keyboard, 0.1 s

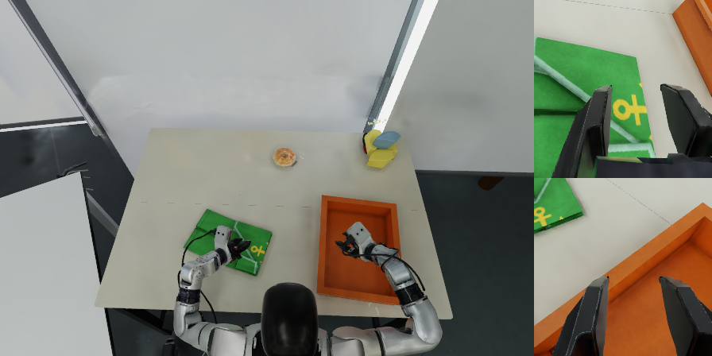R 239 950 393, -56 58 59, 73 1 68, 36. L -76 1029 417, 62 47 63, 78 -46 -42, 35. Camera 1122, 0 84 55, 100 0 0

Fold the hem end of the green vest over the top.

L> d2 s7 i1 e2 j3
